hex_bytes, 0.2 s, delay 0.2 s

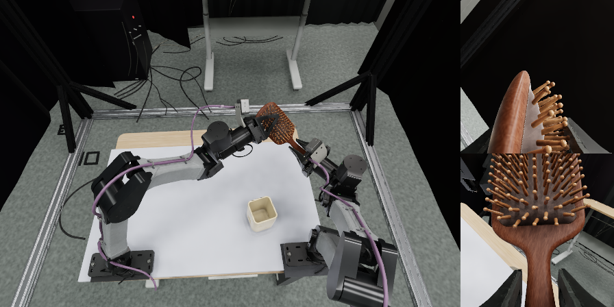R 197 661 437, -67 1 74, 70 -33 64, 26. L 114 578 484, 84 -17 52, 27 -71 -66, 40. Camera 887, -1 85 53, 100 1 0

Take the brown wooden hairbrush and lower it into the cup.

800800800800800800FFF8017F8800800800800FFF
